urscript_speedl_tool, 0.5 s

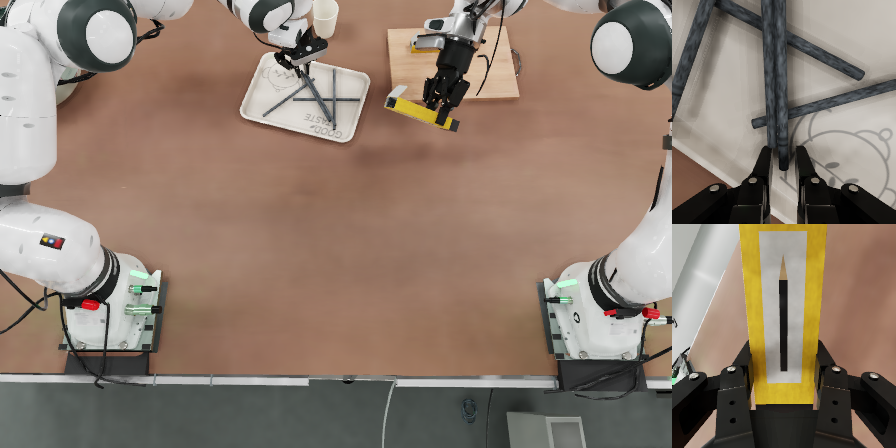R 219 915 602, -30 49 -82, -43 70 57, 45. L -102 1004 814, 0 100 -1, -91 0 -42, 20. Camera 1028, -1 94 35, 100 1 0

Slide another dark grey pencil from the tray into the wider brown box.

speedl(in_tool([0.000, 0.000, 0.000, 0.00, 0.00, 0.00]), a=5) # right
rq_move(239) # right
speedl(in_tool([0.001, 0.002, -0.001, 0.00, 0.00, -0.01]), a=5) # left
rq_move(255) # left
